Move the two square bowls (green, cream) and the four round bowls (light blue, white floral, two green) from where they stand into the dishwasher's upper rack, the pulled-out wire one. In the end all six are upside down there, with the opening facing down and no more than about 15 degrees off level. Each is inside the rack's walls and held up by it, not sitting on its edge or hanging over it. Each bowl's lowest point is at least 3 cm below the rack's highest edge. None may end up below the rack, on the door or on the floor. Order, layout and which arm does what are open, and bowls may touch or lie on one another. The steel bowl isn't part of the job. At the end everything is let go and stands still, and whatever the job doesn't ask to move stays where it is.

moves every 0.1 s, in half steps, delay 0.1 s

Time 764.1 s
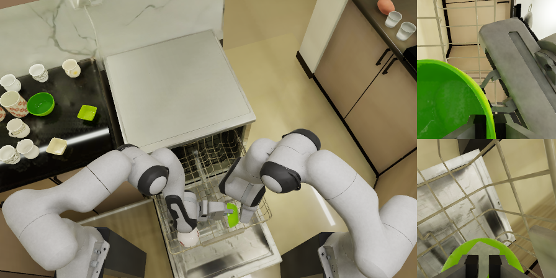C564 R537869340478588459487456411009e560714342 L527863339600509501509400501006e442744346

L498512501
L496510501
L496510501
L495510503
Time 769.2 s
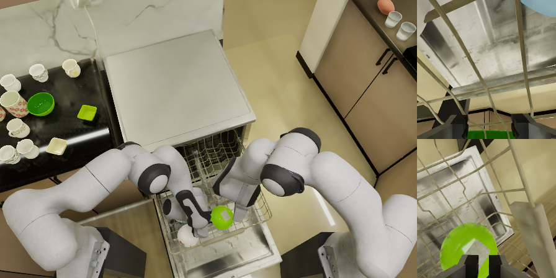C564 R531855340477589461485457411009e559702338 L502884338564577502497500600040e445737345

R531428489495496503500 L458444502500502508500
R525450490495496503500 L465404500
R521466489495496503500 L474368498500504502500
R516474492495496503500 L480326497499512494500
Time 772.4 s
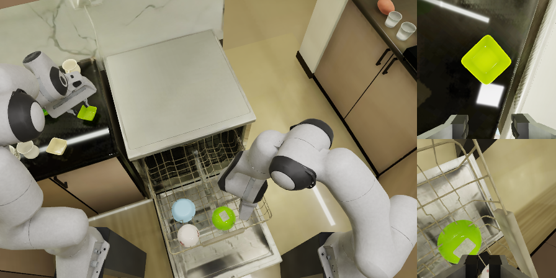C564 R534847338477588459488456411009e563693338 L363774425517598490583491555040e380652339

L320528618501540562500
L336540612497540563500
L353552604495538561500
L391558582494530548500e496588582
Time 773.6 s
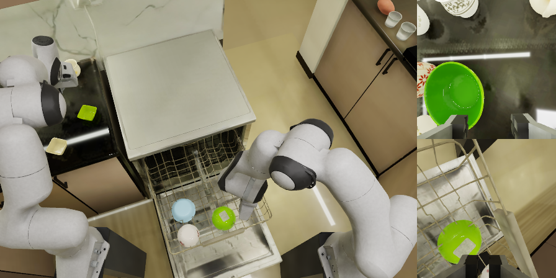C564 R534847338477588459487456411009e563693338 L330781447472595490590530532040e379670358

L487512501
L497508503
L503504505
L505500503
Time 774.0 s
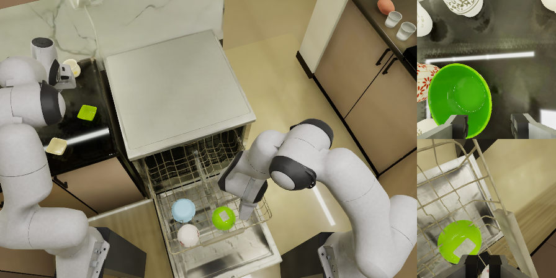C564 R534847339477588459487456411009e563693338 L328783448471595490590531531040e378671358

L504498501
hold
hold
hold
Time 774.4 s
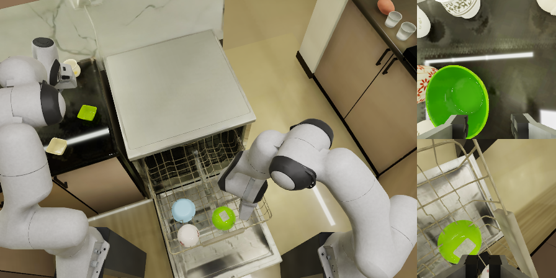C564 R534847339477588459487456411009e563693338 L328783448471595490590531531040e378672359

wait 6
L499506496
L497512495
L490536491
L484558490
L478578488
L474590489
L479578495500500500494
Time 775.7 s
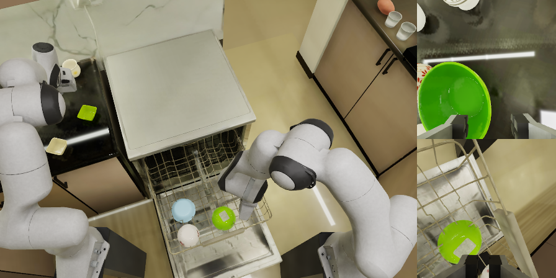C564 R534847339477588459487456411009e563693338 L326790446471595490590531531040e377674360

L482560498500500500494
L490534506500500500487
L494516509500500500487
L497506512500500500487
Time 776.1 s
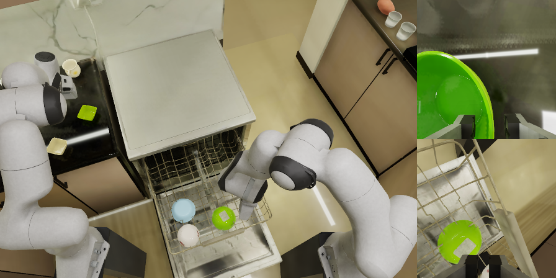C564 R534847339477588459487456411009e563693338 L324798444471595490590531531011e375678363

L497504512500500500493
L498504510500500500492
L496506507500500500495
L497506505500500500495
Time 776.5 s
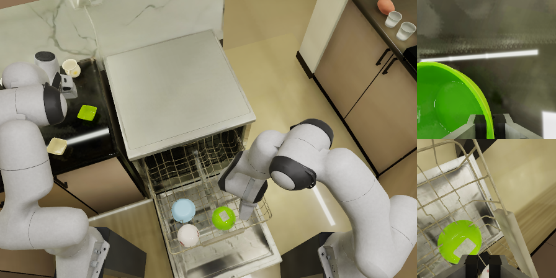C564 R534847339477588459487456411009e563693338 L324797445471595490590531531006e375678363

L497506503498500500495
L498494501498500500504
L498480500
L500438498
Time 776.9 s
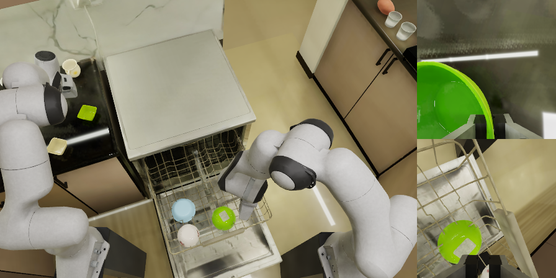C564 R534847339477588459487456411009e563693338 L324797446470595491590531531006e375678362

L501396496
L522350487501498488500
L542318473505498479500
L591330450512496453500
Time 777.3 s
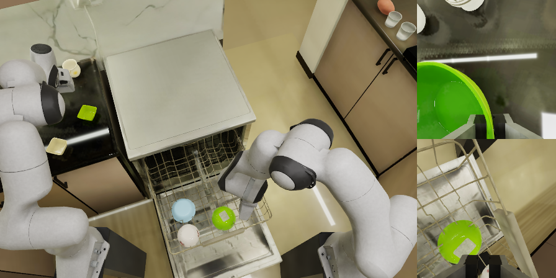C564 R534847339477588459487456411009e563693338 L324784449472596492590529533006e375672358

L635360428519496431500
L672410404518498418500
L690448390517502414500
L698474384511508422500
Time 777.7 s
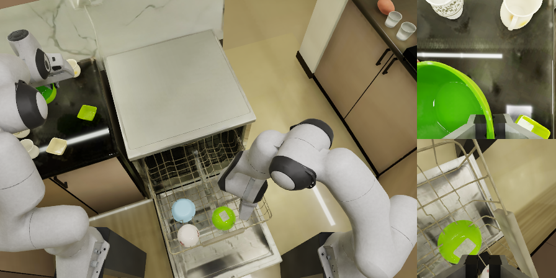C564 R534847339477588459487456411009e563693338 L345767443509600502593491537006e374658346

L700484384507514432500
L699484388504518441500
L698482390503522445500
L694478391505522448500
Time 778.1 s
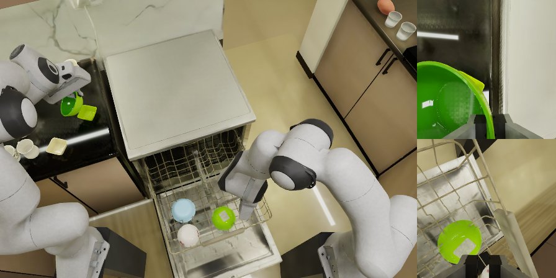C564 R534847339477588459487456411009e563693338 L374768432543590503586459530006e376652337

L689478392505522448500
L685480393507520448500
L683480395509518447500
L681482394511516449500
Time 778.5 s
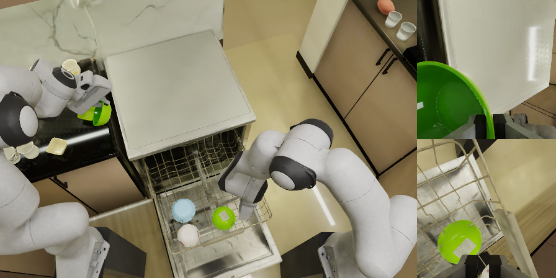C564 R534847338477588459487456411009e563693338 L404767420566575500573435521006e379649333

L680484396512514450500
L680484396514512452500
L680486398514512452500
L680486398515510454500
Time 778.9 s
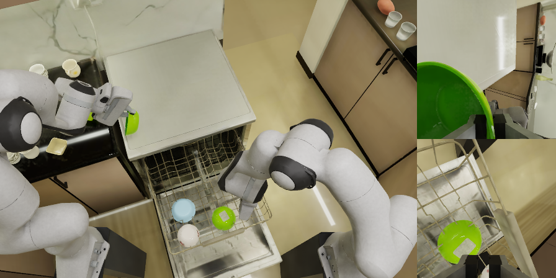C564 R534847338477588459487456411009e563693338 L436765408586552499551415512006e384648332

L677490401515508454500
L676494403514504458500
L676500405514502458500
L675522409512498462500
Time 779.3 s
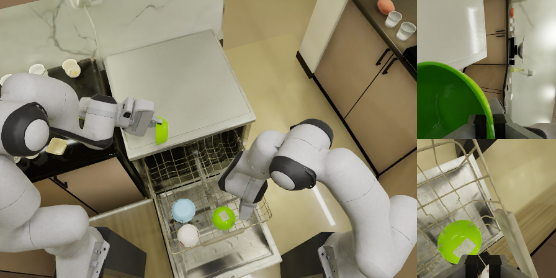C564 R534847338477588459487456411009e563693338 L461763397594533500533406505006e389649334

L674544411509496465500
L674592413507492471500
L677632418506488475500
R499500504 L675676426505484481500
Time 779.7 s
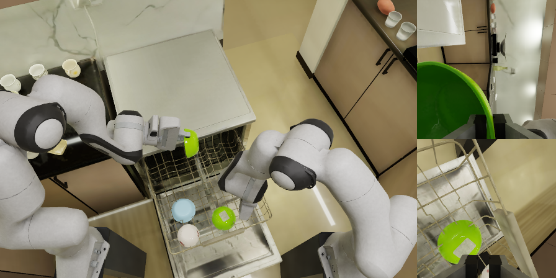C564 R534847338477588459487456411009e563693338 L488770385598518505518402502006e397659344

R500500508501500502500 L673706432503482486500
R501500539510496511500 L645724447502484490500
R504502569517490516500 L617730459504484493500
R505504623532484529500 L571732480503488495500
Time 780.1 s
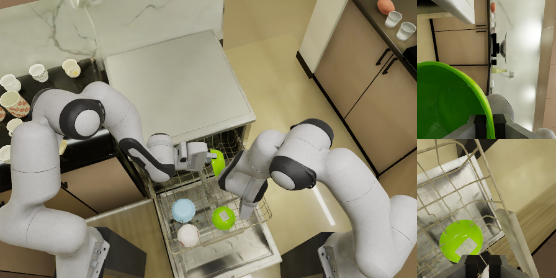C564 R534847341476589461489458410009e564693340 L511797374599512512512401503006e410683360

R507508664542478537500 L539728493505492497500
R508512683546476540500 L518720502504494499500e567698512
R508518683548476539500 L512712503505498497500e562690491
R499528644540480529500 L513694497507502498500
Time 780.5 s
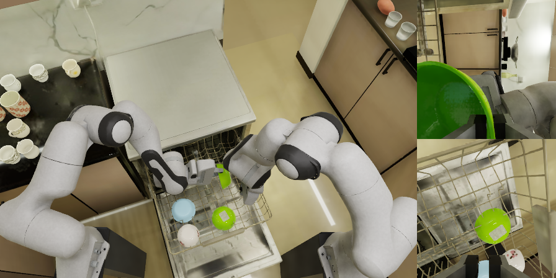C564 R536844365463590477504477403009e570693346 L514830375598513518512401505006e420713366

R489540602532484520500 L519678490507506496500
R464564545520488511500 L521646489505506495500
R443584506511490505500 L521618491503508495500
R437612489508494502500 L518586494501508494500e536590455
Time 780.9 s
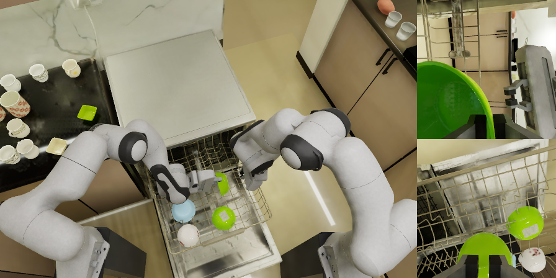C564 R534847377456588485511489401009e573699350 L514855374597514519513401503006e425734362

R440632485506496499500 L517562496501508494500e535566457
R458632494506496499500 L517538496501508494500
R476626504506498499500 L520524495501506494500
R490596514 L517512496501506496500
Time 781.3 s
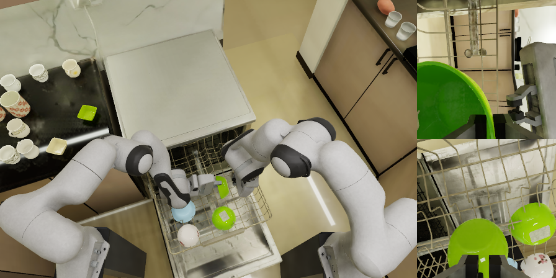C564 R527861373456589484513489401009e569710350 L515863374598511518511401502006e428744358

R495570519506500501500 L510512492e530506477
R497546520506500501500 L504512491e528504480
R498530518506500501500 L503512488
R499522514 L503512488
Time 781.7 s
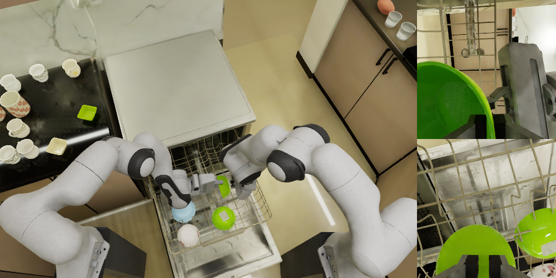C564 R526867374456589485512489401009e568718350 L516863375598509517509400501006e429745357

R501522513 L503512488
R503522511 L503512488
R504522509 L503512488
R502520507 L503512488
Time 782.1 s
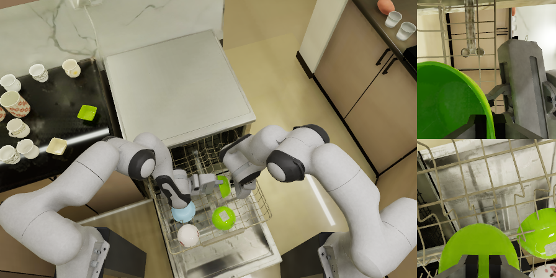C564 R526868374456589486513490401009e568719350 L516863375598509517509400501006e429745357

R501516504 L503512488
R499508504 L503512488
L503512488
R496496501 L503512488
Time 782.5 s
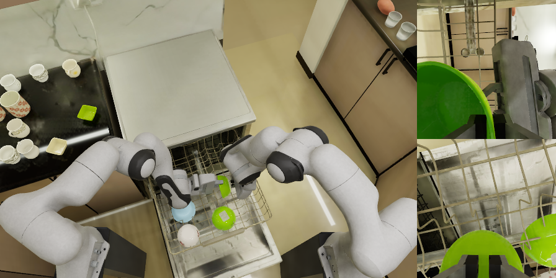C564 R527870375456589487513492401009e568721350 L516863375598509517509400501006e429745357

R496494499 L503512488
R499496498 L503512488
R501496496 L503512488
R503496497 L503512488
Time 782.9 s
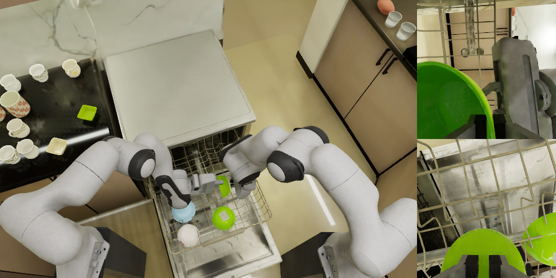C564 R526870375456589487513492401009e569721351 L516863375598509517509400501006e430745357

R502496499 L503512488
R502496499 L503512488
R502496499 L503512488
R502496499 L503512488
R500496500 L503510488
R496496501 L503510488
R491496502 L503510488
R489496501 L503510488
R489498501 L503510488499502504534e527496482
R489498501 L503510488499502504534e527496482
R491498502 L505508487498504501524
R491498502 L509498490
